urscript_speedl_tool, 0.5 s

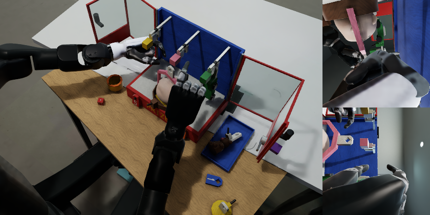R 66 549 467, 15 -2 99, 0 -100 -2, 39, tips -22 102 165, -24 161 181, -27 98 112, -47 103 114, -63 103 107. L -1 653 607, 73 -18 -66, 65 -15 75, 24, tips 48 111 157, 49 159 162, 42 111 102, 62 113 95, 78 117 89. Camera 821, 0 84 54, 100 0 0

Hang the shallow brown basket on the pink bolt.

speedl(in_tool([0.000, 0.000, 0.000, 0.00, 0.00, 0.00]), a=5) # right
rq_move(117) # right
set_thumb([0.000, 0.000, 0.000]) # right
set_index([0.000, 0.000, 0.000]) # right
set_middle([0.000, 0.000, 0.000]) # right
set_ring([0.000, 0.000, 0.000]) # right
set_little([0.000, 0.000, 0.000]) # right
speedl(in_tool([0.011, -0.022, -0.009, 0.21, -0.04, -0.04]), a=5) # left
rq_move(147) # left
set_thumb([0.000, 0.000, 0.000]) # left
set_index([0.000, 0.000, 0.000]) # left
set_middle([0.000, 0.000, 0.000]) # left
set_ring([0.000, 0.000, 0.000]) # left
set_little([0.000, 0.000, 0.000]) # left
